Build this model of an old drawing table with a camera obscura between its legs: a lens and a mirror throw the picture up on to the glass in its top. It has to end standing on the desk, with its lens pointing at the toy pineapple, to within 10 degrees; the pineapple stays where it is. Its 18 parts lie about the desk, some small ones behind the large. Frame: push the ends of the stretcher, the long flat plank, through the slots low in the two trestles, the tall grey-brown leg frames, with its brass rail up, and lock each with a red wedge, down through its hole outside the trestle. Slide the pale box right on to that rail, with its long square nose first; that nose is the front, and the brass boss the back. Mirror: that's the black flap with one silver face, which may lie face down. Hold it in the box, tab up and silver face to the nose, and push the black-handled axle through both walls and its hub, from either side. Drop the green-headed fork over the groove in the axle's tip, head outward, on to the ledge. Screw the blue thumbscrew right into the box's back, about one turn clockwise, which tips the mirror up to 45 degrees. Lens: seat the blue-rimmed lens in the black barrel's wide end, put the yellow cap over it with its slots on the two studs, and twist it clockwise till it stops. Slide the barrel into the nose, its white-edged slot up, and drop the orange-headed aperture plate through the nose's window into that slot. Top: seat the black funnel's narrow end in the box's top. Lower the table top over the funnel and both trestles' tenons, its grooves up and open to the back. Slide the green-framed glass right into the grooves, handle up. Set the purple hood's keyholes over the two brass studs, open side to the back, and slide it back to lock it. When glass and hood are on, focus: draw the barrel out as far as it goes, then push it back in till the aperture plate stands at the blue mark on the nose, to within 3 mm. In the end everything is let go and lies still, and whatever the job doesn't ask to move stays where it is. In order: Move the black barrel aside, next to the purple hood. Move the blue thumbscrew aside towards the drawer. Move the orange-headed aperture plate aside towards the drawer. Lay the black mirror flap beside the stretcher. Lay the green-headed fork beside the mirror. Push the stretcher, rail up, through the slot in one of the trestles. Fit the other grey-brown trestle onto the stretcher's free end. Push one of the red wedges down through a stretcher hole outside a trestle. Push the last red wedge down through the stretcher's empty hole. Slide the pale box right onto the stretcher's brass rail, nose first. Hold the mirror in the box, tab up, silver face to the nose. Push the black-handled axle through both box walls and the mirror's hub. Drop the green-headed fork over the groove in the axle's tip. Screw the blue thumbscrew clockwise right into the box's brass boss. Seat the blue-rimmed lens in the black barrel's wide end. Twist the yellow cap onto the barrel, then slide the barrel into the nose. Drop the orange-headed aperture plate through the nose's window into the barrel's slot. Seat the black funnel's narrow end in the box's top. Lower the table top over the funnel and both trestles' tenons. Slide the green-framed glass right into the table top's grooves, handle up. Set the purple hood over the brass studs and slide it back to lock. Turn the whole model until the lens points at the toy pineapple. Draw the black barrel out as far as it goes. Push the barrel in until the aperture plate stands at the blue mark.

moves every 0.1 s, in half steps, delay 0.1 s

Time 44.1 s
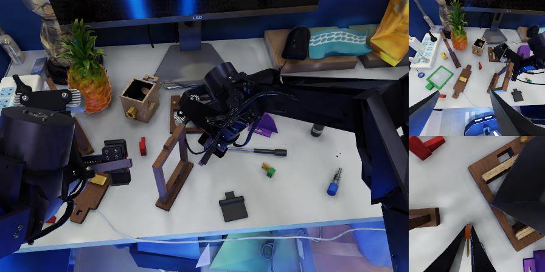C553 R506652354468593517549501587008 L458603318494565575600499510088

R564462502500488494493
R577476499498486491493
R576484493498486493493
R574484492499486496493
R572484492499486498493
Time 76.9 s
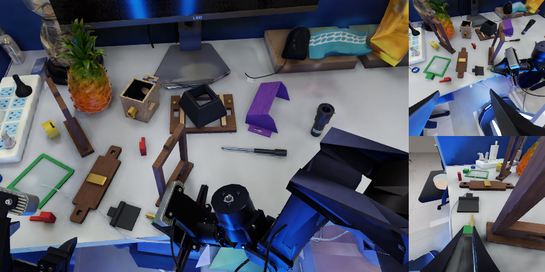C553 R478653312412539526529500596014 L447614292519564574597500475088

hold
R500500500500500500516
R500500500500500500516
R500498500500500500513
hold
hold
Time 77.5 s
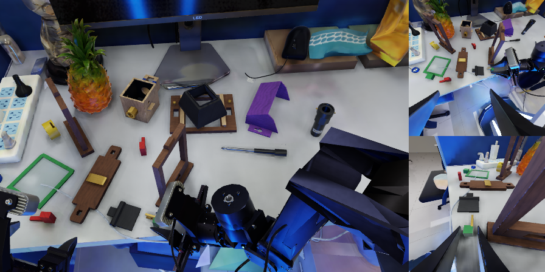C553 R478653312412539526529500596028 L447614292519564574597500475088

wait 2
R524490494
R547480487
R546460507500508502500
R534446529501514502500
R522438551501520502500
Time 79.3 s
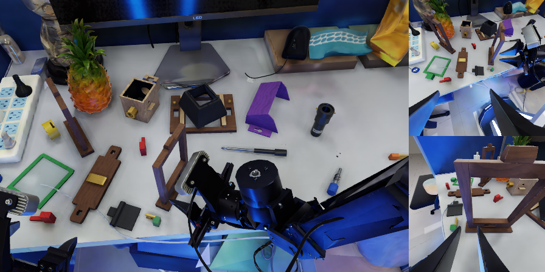C553 R489640320416539538541501591028 L447614292519564574597500475088

hold
R486504505
R478508507
R476510506
R482508506
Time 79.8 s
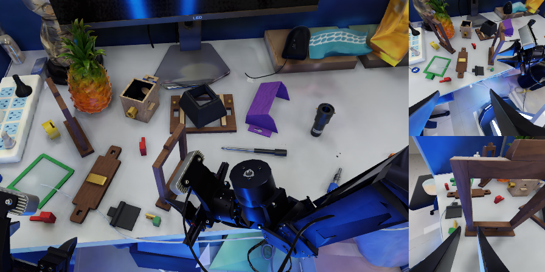C553 R486641321416539538541501591028 L447614292519564574597500475088

R484506506
R489502503
R491502504
R489504503
R486506505
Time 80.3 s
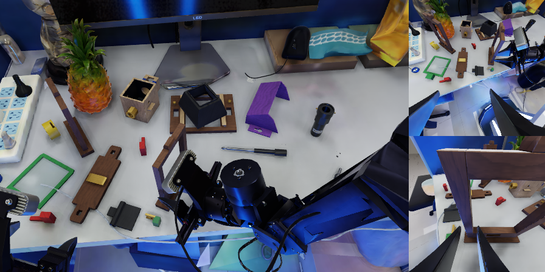C553 R482642322416539538542501591028 L447614292519564574597500475088

R489504503
R495502503500498500472
R498502500500498500472
R499502498500498500485
R499500498500498500489
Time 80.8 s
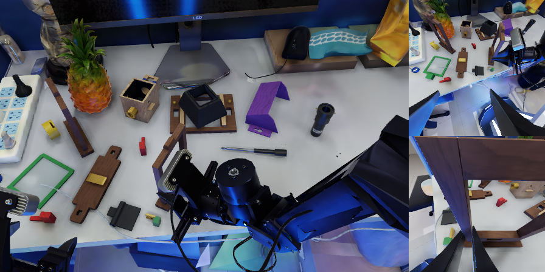C553 R481643323416539538542500591012 L447614292519564574597500475088

R500502498500498500489
R500502498500498500489
hold
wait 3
R502480499500498498490
R504458499501498496490
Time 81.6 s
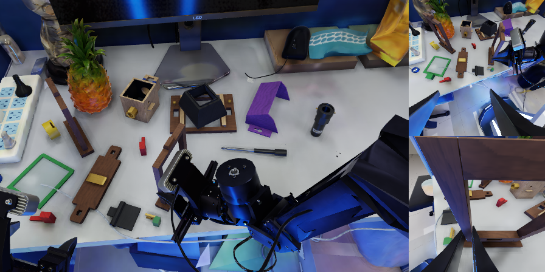C553 R482642322416541537540501591012 L447614292519564574597500475088

R521456499502492484490
R534458503508486475490
R551468501506480468490
R563478497505476466490
R570482493501472471490
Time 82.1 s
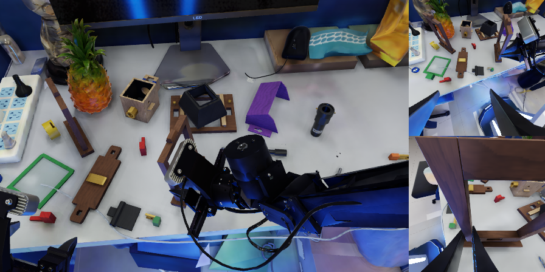C553 R493637321423558526528495596012 L447614292519564574597500475088

R573484490499470479490
R560484491498474485490
R557484488498474493490
R563486489496474499490
R569486489495474503490
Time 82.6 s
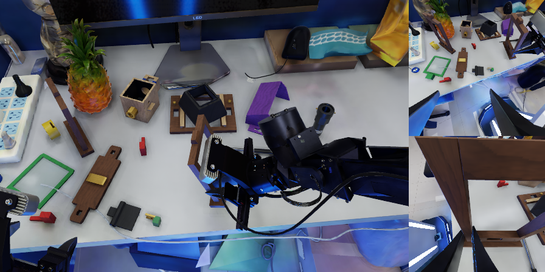C553 R510636320427567509512499599012 L447614292519564574597500475088

R569488487496476509490
R568488484496478516490
R566490484495478519490
R564496485498484524490
R556496483501488529490
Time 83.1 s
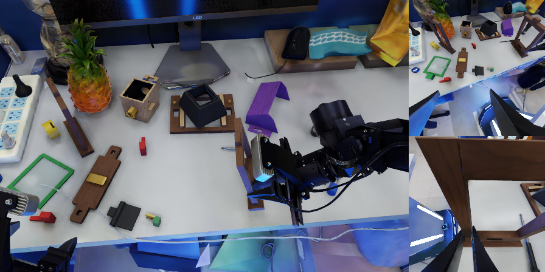C553 R527637319422562499502504600012 L447614292519564574597500475088

R545494485501490529490
R534492486501492527490
R513486489501494519490
R508486494503498519490
R507486496503500521490
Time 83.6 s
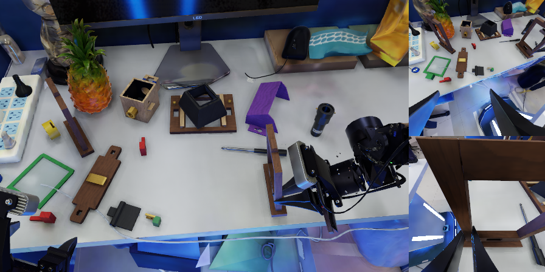C553 R536640317415552497498503600012 L447614292519564574597500475088

R514490495502502523490
R508488492501502521490
R506486493501502519490
R505486495501502519490
R505488495501502519490
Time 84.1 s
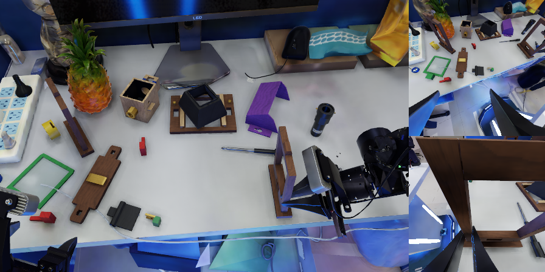C553 R540641317411546499500501600012 L447614292519564574597500475088

R505486495499502518490
R499484496500502516490
R496482499499502512490
R492480500499502512490
R492480500499502510490
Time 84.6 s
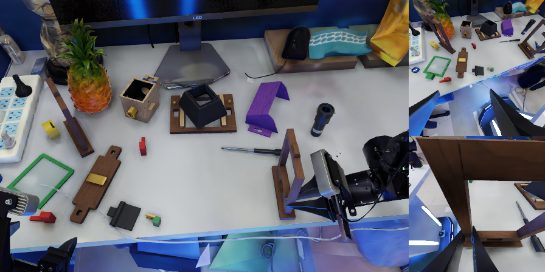C553 R542642316410543500500500600012 L447614292519564574597500475088

R494480500499502510490
R494482500499502510490
R494484499500502508490
R496490501
R498494500
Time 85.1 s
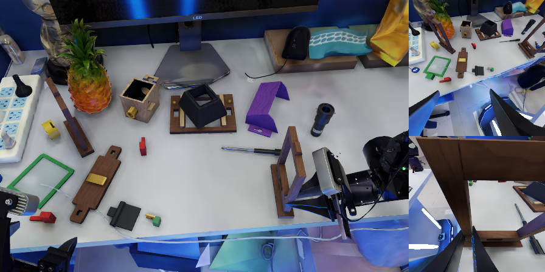C553 R541639316408539501501500600012 L447614292519564574597500475088

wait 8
R501506502
R501512502
R501518502
R501514502
R502512500
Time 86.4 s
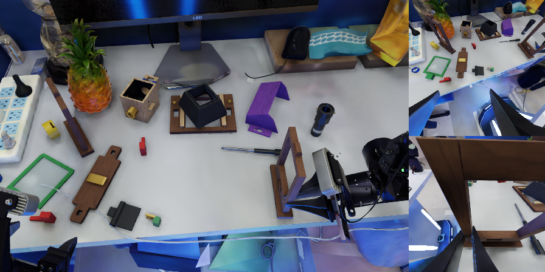C553 R541641316408539501501501600012 L447614292519564574597500475088

R502512500
R502510500
R500506500
hold
hold
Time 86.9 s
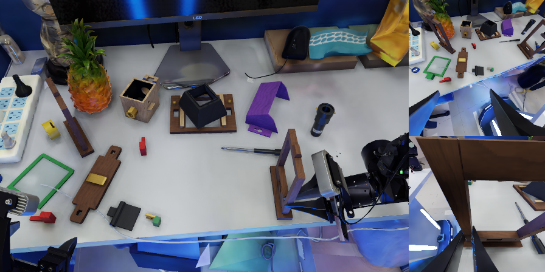C553 R541642316408539501501501600012 L447614292519564574597500475088

hold
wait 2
L498520522498502500489
L496540547498502501489
L499542551498502500493
L501538554502502500492
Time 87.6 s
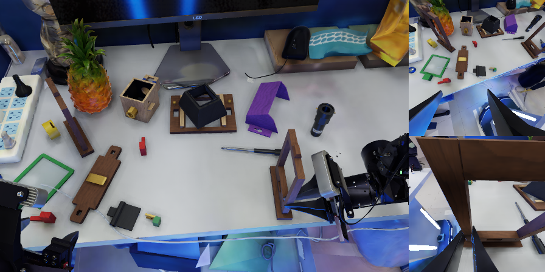C553 R541642316408539501501500600012 L446622299519567572597500475076

L499538560502502500492
L498536555502502500495
L498534557502504500500
L499534562502504500500
L498534555
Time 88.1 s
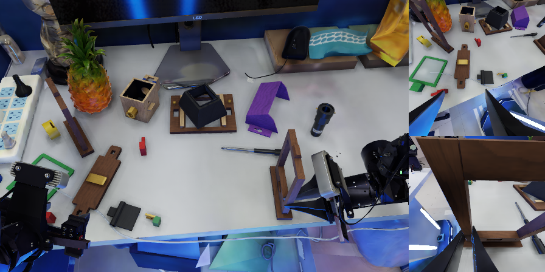C553 R541642316408539501501500600012 L446632310519569570596500474071

L500534556500502500500
L502536558
L501534554500504500500
L502518533
L501512529
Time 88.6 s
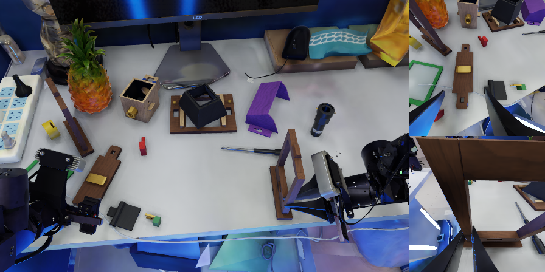C553 R541642316408539501501500600012 L445641321519570568596500473071

L501514527
L499516527
L500512523
L499508520
L500506516500502500500
